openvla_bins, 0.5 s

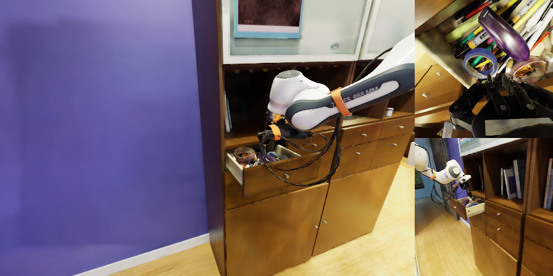R 296 42 729, 11 71 69, -99 0 15, 30. Camera 281, -6 -94 -34

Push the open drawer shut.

142 128 71 135 105 120 86
